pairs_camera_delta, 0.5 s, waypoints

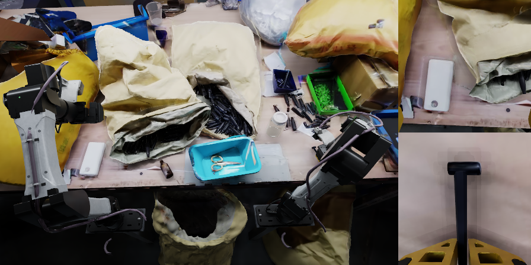R 504 105 970, -7 47 88, 95 -25 21, 6. L -373 -53 756, -1 7 100, 100 -6 1, 94. Camera 926, -2 -50 -87

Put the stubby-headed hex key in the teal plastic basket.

R: position x=-165 y=-39 z=-87 rotation rx=+1.3 ry=-16.9 rz=-31.9 grip=-6
